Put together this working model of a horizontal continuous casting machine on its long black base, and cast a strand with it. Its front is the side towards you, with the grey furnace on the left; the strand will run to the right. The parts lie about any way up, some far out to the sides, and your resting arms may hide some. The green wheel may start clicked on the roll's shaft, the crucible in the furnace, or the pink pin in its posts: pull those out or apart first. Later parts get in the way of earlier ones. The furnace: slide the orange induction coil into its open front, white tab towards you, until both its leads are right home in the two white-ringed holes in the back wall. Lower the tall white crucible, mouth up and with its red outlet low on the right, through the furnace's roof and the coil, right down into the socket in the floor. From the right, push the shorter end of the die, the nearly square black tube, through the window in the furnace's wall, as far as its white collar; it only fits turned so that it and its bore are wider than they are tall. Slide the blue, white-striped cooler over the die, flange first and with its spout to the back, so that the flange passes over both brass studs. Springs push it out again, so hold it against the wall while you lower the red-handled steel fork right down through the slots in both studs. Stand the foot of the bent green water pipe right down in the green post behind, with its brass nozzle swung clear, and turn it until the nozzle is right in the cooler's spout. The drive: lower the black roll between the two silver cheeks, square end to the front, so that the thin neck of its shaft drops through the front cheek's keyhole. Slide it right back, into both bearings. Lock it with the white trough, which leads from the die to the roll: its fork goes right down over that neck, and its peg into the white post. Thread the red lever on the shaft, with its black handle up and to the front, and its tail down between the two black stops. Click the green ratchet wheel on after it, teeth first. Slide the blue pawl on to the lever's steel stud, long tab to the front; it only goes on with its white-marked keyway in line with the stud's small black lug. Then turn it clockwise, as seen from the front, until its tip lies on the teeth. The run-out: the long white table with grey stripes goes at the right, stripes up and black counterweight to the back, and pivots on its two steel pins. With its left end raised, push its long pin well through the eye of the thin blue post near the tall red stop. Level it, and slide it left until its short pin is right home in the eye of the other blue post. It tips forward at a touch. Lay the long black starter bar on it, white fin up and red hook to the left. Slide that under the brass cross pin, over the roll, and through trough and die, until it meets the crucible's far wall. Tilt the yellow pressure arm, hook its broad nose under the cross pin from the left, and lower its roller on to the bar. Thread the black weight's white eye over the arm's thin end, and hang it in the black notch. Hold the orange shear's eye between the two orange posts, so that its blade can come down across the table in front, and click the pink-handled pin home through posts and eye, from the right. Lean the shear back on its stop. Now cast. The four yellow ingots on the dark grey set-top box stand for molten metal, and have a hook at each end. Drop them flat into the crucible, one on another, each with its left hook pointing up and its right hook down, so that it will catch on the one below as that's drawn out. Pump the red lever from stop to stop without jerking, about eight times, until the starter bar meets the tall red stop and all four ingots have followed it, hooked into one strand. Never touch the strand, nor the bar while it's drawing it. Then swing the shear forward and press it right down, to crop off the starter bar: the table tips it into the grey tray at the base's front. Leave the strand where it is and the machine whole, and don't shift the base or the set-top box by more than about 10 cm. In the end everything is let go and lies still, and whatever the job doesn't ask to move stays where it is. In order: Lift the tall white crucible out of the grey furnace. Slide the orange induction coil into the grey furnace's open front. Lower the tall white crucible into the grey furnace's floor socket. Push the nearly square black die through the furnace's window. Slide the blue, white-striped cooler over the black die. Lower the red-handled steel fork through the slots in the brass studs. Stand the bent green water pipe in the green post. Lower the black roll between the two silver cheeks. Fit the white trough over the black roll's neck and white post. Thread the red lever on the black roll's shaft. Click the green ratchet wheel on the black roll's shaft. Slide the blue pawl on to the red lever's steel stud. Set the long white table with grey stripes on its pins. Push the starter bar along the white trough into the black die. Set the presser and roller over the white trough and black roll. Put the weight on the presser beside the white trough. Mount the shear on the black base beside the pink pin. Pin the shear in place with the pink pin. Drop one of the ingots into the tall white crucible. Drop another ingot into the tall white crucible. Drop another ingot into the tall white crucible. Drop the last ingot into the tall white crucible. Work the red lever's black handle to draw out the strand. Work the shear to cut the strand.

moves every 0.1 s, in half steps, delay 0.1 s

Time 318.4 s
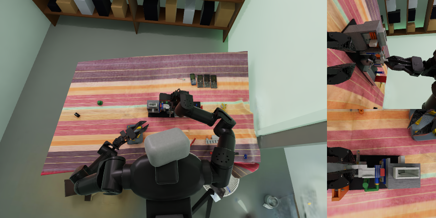C572 R506789344476597501502500600010e580728293 L464796317580515559559500420024e386733221

R500516500
R499516498
R499514498
R497512500
